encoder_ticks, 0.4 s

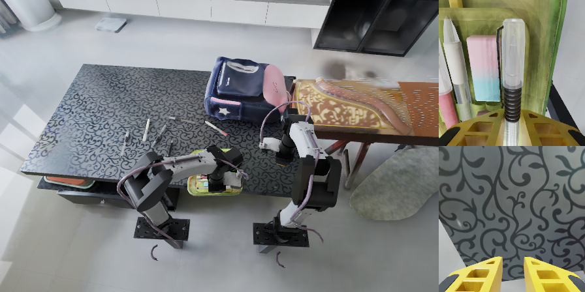R joints -1 93 70 -69 1 -75, 278 -236 100, -2 0 -100, 96 -27 -2, 16. L joints -52 92 57 -55 0 34, 166 25 44, 0 1 -100, -100 -8 0, 10. Camera -175 -9 936, 52 3 -86, 5 -100 -1
2034,3102,2844,1269,2054,1192,16,1459,3099,2694,1426,2052,2440,10

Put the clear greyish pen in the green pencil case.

2034,3102,2844,1269,2054,1192,15,1460,3116,2695,1426,2052,2439,0
